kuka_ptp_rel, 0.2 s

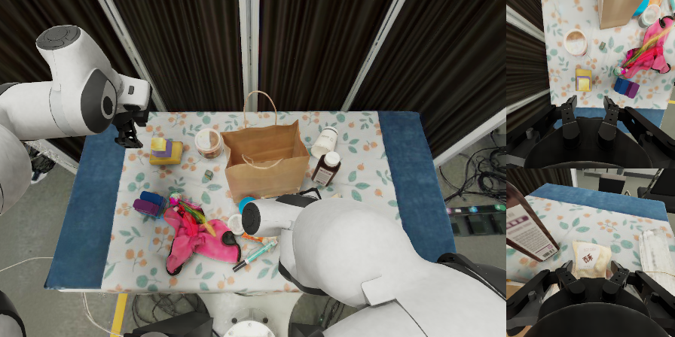R joints 41 21 -16 -143 -66 139 107, 426 -182 29, 27 -62 -74, -92 -40 0, 80. L joints 9 6 1 -123 -1 131 50, 552 344 214, 2 0 -100, -99 -10 -2, 55. Camera 201 -14 879, 39 6 -92, 10 -99 -2

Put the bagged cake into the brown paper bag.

R: PTP_REL {A1 1.09, A2 0.82, A3 0.06, A4 0.46, A5 -0.50, A6 -1.85, A7 1.38}
R: GRIP(79.8)
L: PTP_REL {A1 0.03, A2 -0.02, A3 0.03, A4 1.12, A5 0.15, A6 -2.66, A7 -0.40}
L: GRIP(55.5)
